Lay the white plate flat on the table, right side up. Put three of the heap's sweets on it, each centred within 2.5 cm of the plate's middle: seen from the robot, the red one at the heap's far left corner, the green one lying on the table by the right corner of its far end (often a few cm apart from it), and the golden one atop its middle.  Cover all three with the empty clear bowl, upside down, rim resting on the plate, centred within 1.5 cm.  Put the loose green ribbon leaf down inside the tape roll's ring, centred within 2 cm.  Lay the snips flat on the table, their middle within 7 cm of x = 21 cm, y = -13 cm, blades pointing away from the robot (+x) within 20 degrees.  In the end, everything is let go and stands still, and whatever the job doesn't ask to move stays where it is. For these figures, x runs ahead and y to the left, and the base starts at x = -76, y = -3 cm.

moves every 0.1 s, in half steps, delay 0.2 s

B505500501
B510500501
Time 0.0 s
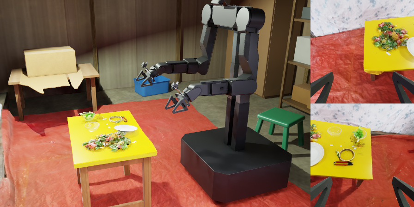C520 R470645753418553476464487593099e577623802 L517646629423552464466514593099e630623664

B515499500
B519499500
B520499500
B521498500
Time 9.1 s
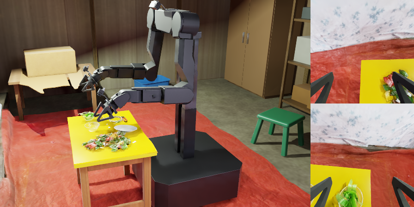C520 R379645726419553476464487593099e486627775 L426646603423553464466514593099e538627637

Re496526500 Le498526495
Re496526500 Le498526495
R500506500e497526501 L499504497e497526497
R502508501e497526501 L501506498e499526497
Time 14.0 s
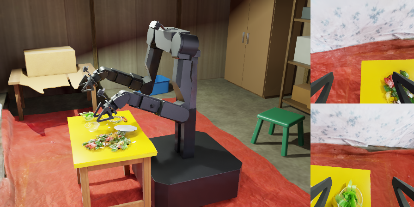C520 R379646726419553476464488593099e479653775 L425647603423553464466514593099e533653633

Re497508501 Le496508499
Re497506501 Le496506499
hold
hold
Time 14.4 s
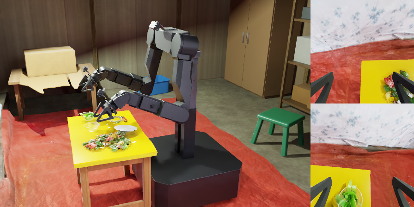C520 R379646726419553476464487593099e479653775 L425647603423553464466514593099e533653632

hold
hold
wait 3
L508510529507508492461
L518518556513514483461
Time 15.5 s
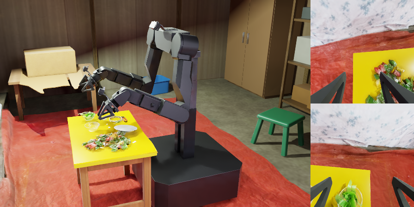C520 R379645726419553476464487593099e479653775 L428649612427564476476509597058e534653633

L525530569514518480500
L519524563512516485500
L518524566514516486500
L523528575516518480500
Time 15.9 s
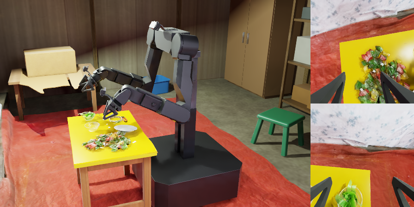C520 R379645726419553476464487593099e479653775 L433652623434574489487503599059e535654633

L518526566513514483500e504500495
L520524567512514485500e506500489
L527528572509518482500
L523526558506512485500
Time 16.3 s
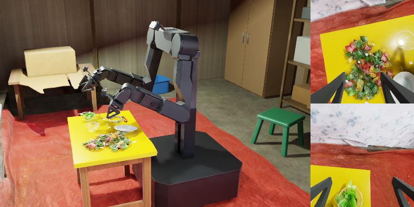C520 R379645726419553476464487593099e479653775 L436656635442581504497493600059e535654635

L523526564502508490500
L524528573497508490500e508504507
L529530588498510489500e508504507
L520522555495508492500
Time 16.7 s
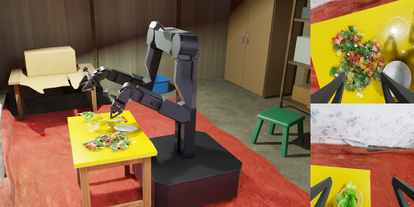C520 R379645726419553476464487593099e479653775 L440659646450586508503492600059e535654635

L522522549496506492500
L524526560493504489500
L531528584496508488500e485492473
L521520559496510494500e485490467
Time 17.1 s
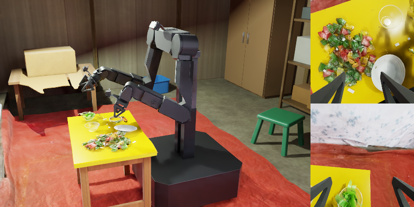C520 R379645726419553476464487593099e479653775 L444663656456589506505496600059e535654635

L518518539489510494500e468478443
L519524552493504491500
L524528567486516491500
L519524546490512492500
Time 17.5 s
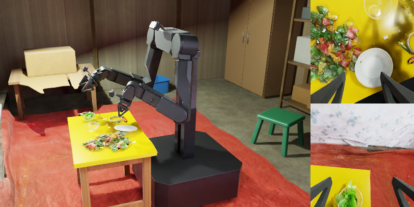C520 R379645726419553476464487593099e479653775 L448667669461592506506496600059e530651629

L514542526491510490500e463484484
L511558515492506488500
L516570514492504486500
L514564514492502486500
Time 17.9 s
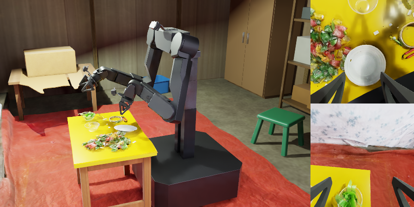C520 R379645726419553476464487593099e479653775 L450669677464593504513501599059e516645620

L512554513496502488500e487502506
L507546509496502492500e483496500
L503538497494502493500
L500532494494500493500
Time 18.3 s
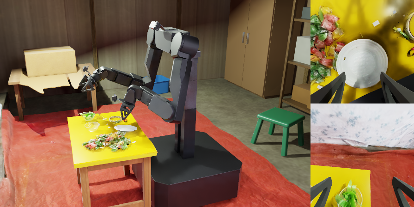C520 R379645726419553476464487593099e479653775 L452678680470595503515502599059e516645621

L504534495496500494500
L503532497496502494500
L505534498496502494500e479490492
L505532498496500494500e476488491
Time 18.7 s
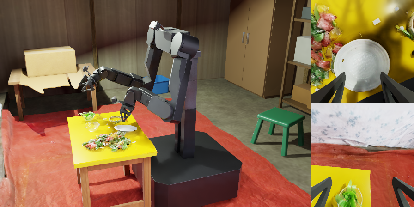C520 R379645726419553476464487593099e479653775 L452681680471596502516503599059e514645621

L502522490493500497500
L502520488495498496500
L505520491495500496500
L505518491
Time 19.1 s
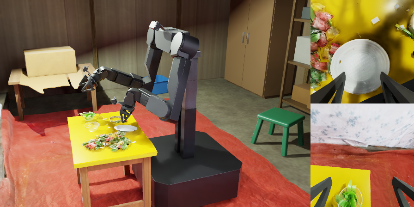C520 R379645726419553476464487593099e479653775 L452683681472596502517503599059e511643620

L505518491
L503514493
L502510494
L501506498
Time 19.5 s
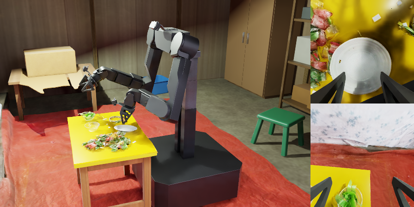C520 R379645726419553476464487593099e479653775 L452684680473596500517504598059e511643620

L502504501
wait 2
L502522507500510500500
L501540515498520499500
L507552511498522495500
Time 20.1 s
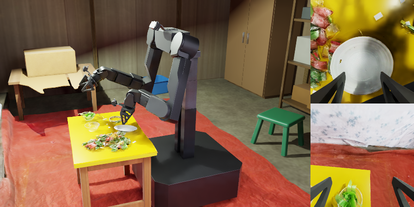C520 R379645726419553476464487593099e479653775 L452685680472596500518505598059e511643620

L507552511498522495500
L502532501496512499500e483492494
L501514498e481492493
L493500495
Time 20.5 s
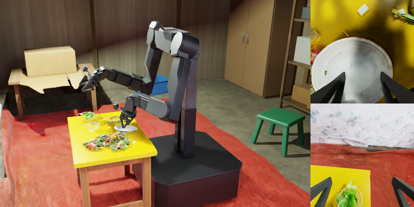C520 R379645726419553476464487593099e479653775 L453694683474597504533505594059e511643620

L498502499
L500512504
L502520507
L507518515504498495500
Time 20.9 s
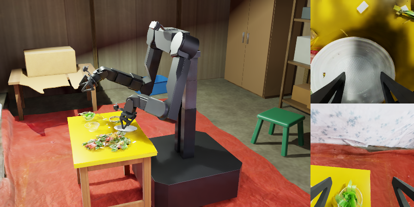C520 R379645726419553476464487593099e479653775 L453695683473596503534506594059e509642619

L512512526508500495500
L512510530510500497500e496506511
L513510535510500497500e495508513
L512506537506502496500
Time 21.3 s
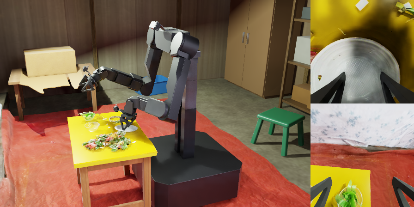C520 R379645726419553476464487593099e479653775 L453697684474597505533504594059e509642620

L511504538
L511502545
L515504546
L514496542
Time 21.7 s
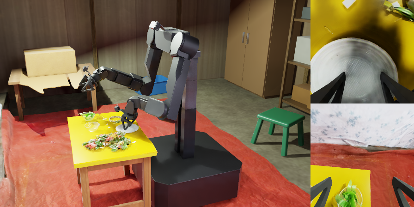C520 R379645726419553476464487593099e479653775 L455698688476597507533501594059e508643622

L512488537
L506468524
L500448513506502502500
L489432500507502505500e471476474
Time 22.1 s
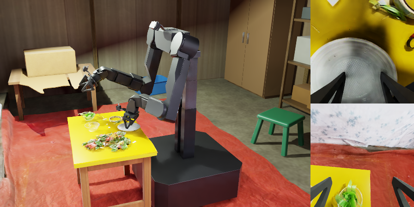C520 R379645726419553476464487593099e479653775 L458697692478597506532502595059e507644625

L480426486505502508500e463466463
L484450486502504507500
L499478502
L509492516504504500500
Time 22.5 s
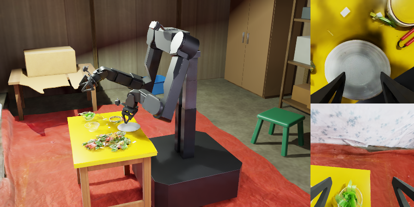C520 R379645726419553476464487593099e479653775 L455688690477597507532501595059e503641622

L507492515506504500500
L505492515506502500500
L504490512
L503494510
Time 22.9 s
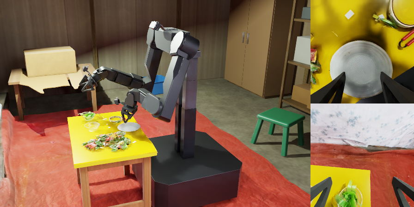C520 R379645726419553476464487593099e479653775 L455687690477597507533501594059e502639620

L504498508
L500500504
hold
hold
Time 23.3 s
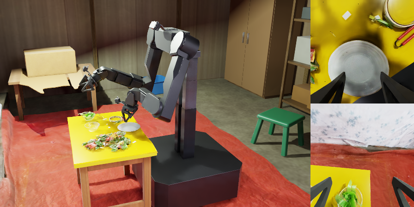C520 R379645726419553476464487593099e479653775 L456686691476597508534500594059e503639620

hold
L496490475504492508474
L494482449505484515474
L496478424504480518485
L495478421503478520500
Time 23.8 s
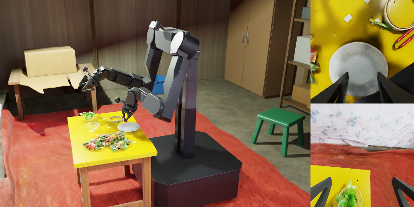C520 R379645726419553476464487593099e479653775 L455684690473596510530498595040e504639619

L496480443504484517500
L498480444505484515500
L495476434506480517500
L500482438505484515500
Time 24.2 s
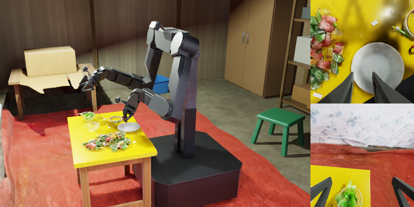C520 R379645726419553476464487593099e479653775 L454680677460591509518498598031e514638610

L499482440503484514500
L496478437506480517500
L498482442505484515500
L498488435503482514500
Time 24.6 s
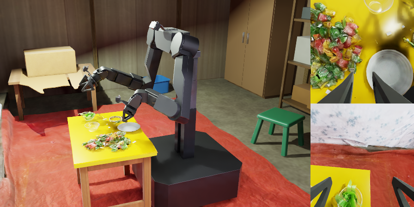C520 R379645726419553476464487593099e479653775 L452675665448585508506494600031e524636604

L493488433506478519500
L496494447504484512500
L497522467501492503500
L486534480
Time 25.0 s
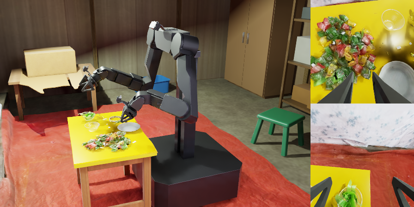C520 R379645726419553476464487593099e479653775 L451672654437578504493490599031e533634601

L488548474
L492546471495494496500
L493540478496496499500
L494538487
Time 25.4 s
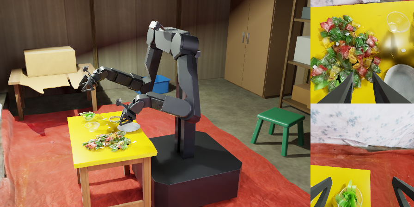C520 R379645726419553476464487593099e479653775 L449675651435576504492488599031e536633600

L497538486498496495500
L495532492
L494528493
L494530493
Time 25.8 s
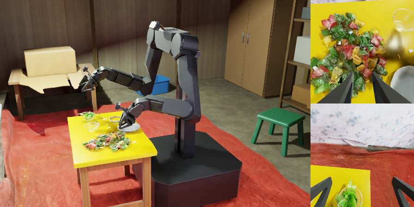C520 R379645726419553476464487593099e479653775 L448679649435576503491489599031e536634601

L495532492
L496526492
L500520494
L500516496
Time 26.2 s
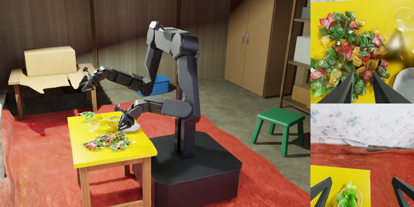C520 R379645726419553476464487593099e479653775 L447682649435576503491489599031e536635601

L500516496
L500516496
L500516494
L500512496
L499506497
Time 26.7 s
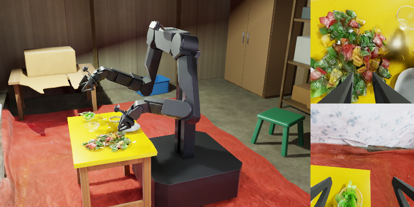C520 R379645726419553476464487593099e479653775 L447683648435576502491489599031e536635602

L500504500
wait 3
L498508499
L496514499
L496518500
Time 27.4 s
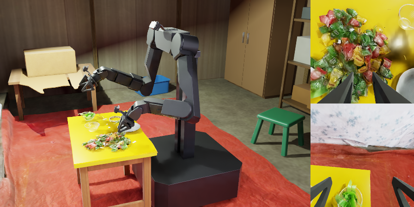C520 R379645726419553476464487593099e479653775 L447684648436577502490489599031e536635602

L496518500
L497516501
L498516499
L497516501
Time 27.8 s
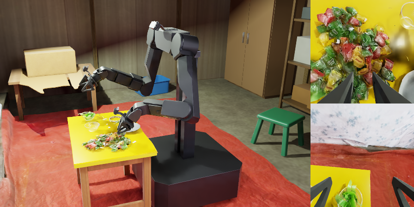C520 R379645726419553476464487593099e479653775 L446686648436576502490489599031e535636603

L496518500
L496518500
L498512499
L499508497
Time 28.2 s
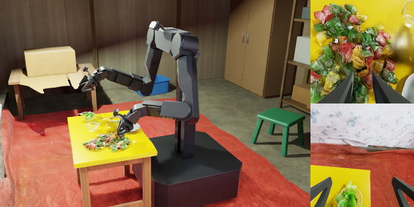C520 R379645726419553476464487593099e479653775 L445689648436576502490489599031e535637604

L500504500
L500504500
L499504502
L499506502
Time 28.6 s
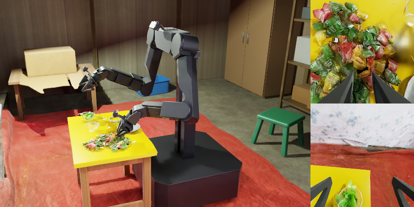C520 R379645726419553476464487593099e479653775 L445690648436577502490489599031e535637604

L497510501
L496516499
L496518499
L497514497
L498510499
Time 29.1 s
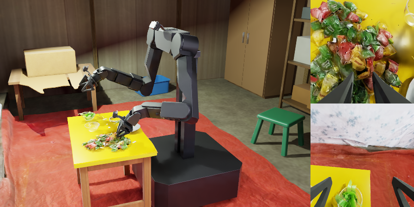C520 R379645726419553476464487593099e479653775 L445691648436576502490489599031e535637605

L499506497
L498506499
L498506499
L498506499
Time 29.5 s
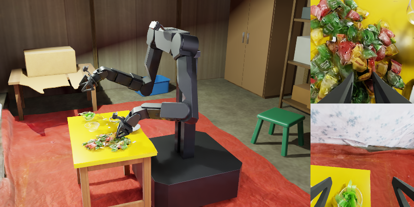C520 R379645726419553476464487593099e479653775 L444693648436577502490489599031e534638605

L500500500
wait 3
L499500502500500500495
L499500502500500500495
L500500500500500500492
L499500497499500502492
L500500496499500502492
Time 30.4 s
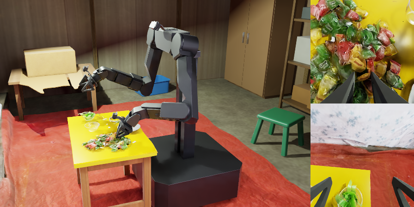C520 R379645726419553476464487593099e479653775 L444693649436577503490489599026e534638605

L501502496500500500492
L501502496500500500492
L499500497500500500495
L499502497500500500495
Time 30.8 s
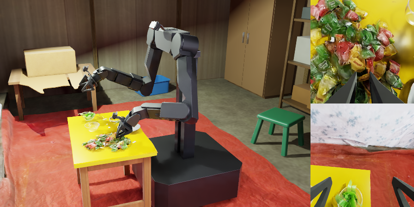C520 R379645726419553476464487593099e479653775 L444693649436576503491489599021e534638605

L500476500499500502506
L503454499
L504436517503498493500
L507432528506492485500
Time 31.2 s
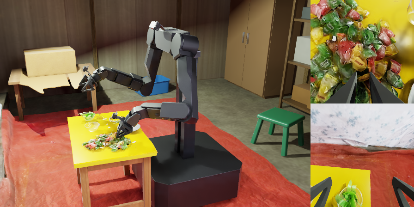C520 R379645726419553476464487593099e479653775 L445692648437578502489489599021e534638605

L501446560509494488500
L508474588513494488500
L513492590513498488500
L515492580509498486500
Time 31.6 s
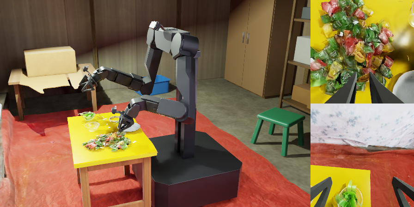C520 R379645726419553476464487593099e479653775 L448684651449586498477489597021e529638606

L518492573508492484500
L508490576511496489500e461524547
L511492579509496488500
L520500572507490481500
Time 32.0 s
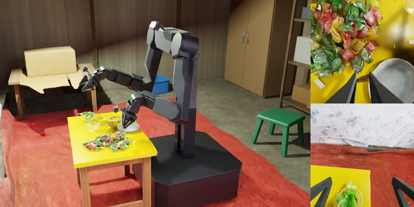C520 R379645726419553476464487593099e479653775 L453685665461592501469486594021e522643615

L512502571507496486500
L506514558506494485500
L513526545505490481500
L507522539503494486500
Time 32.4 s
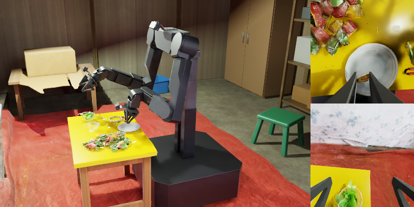C520 R379645726419553476464487593099e479653775 L457685678473596505461484590021e514646624

L499526519501496492500
L497532503500498494500
L500534500501496492500
L503530503502496494500
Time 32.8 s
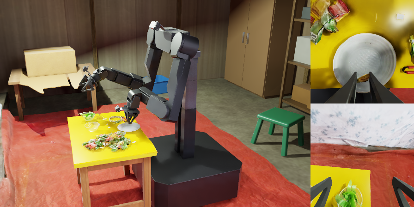C520 R379645726419553476464487593099e479653775 L458689684481598507455485588021e511648630

L500522504
L501514503
L501508503
L499506504
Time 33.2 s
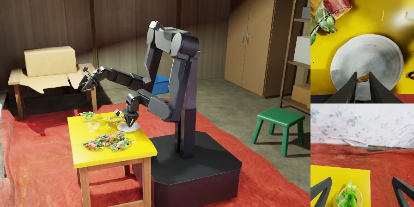C520 R379645726419553476464487593099e479653775 L459693684483598507453486587021e514649631

L500506504
L500506504
L500506504
L500512504
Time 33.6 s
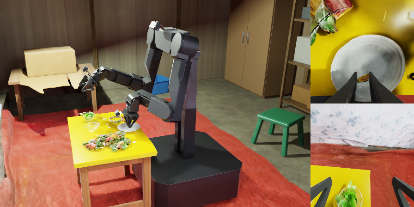C520 R379645726419553476464487593099e479653775 L459694683483598507453486587021e515650632

L500516504
L503520503
L500516500
L502510501
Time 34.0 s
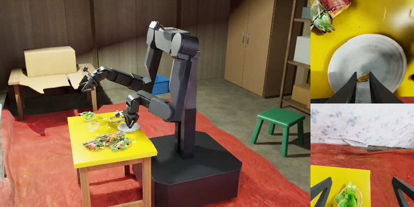C520 R379645726419553476464487593099e479653775 L459696684483598507453486587021e516650632

L500504500
hold
hold
L499502502501500498514
L500502500501500498508
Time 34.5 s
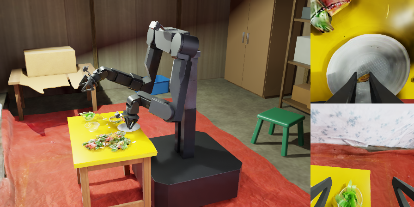C520 R379645726419553476464487593099e479653775 L459697684484598507453486587021e517651633

hold
hold
hold
hold
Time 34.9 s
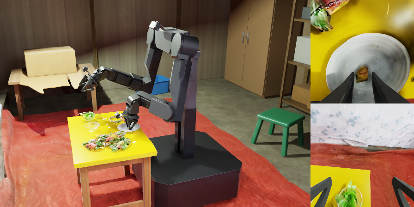C520 R379645726419553476464487593099e479653775 L459697684484598508453486587029e516651633

L500480500500500504500
L500458500504500508500
L491440501512504524500
L486436497519504535500
L494454466519490518500
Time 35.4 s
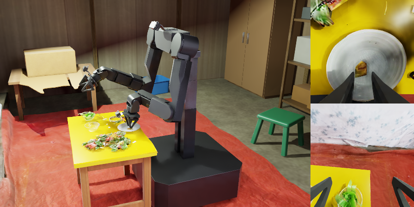C520 R379645726419553476464487593099e479653775 L458693685481598510453482587029e517651633

L486466446514482503500
L472470449504486506500
L466472447504486506500e504496484
L470478442506484500500e504496484
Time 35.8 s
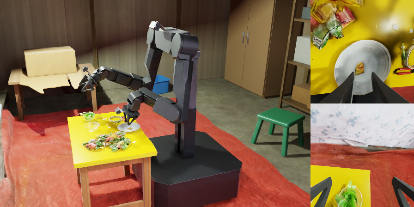C520 R379645726419553476464487593099e479653775 L456686680472594518450470581029e524651630

L463480427507478498500
L464484425505480498500
L461486415501478498500
L465490416501478496500
